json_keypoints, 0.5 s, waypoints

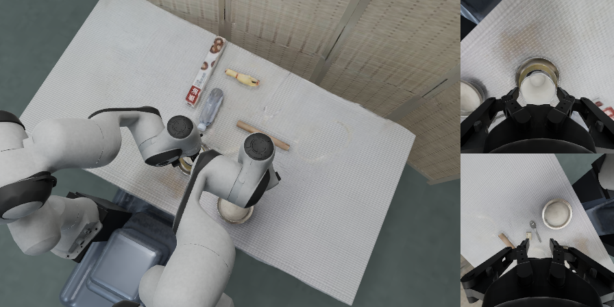R 399 -243 214, 0 0 -100, -82 58 0, 46. L 391 -26 81, 1 -1 -100, 57 82 0, 85. Camera 199 -273 1271, 21 11 -97, 46 -89 0
{"right": {"points": [399.4, -244.0, 333.8, 426.2, -262.5, 213.7, 372.3, -224.5, 213.9]}, "left": {"points": [389.8, -25.5, 200.9, 421.3, 16.7, 81.0, 361.1, -69.3, 80.9]}}

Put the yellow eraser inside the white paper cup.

{"right": {"points": [399.4, -244.0, 333.4, 426.2, -262.6, 213.2, 372.0, -224.4, 213.5]}, "left": {"points": [388.0, -2.9, 252.0, 416.6, 40.5, 131.8, 358.5, -46.9, 132.2]}}
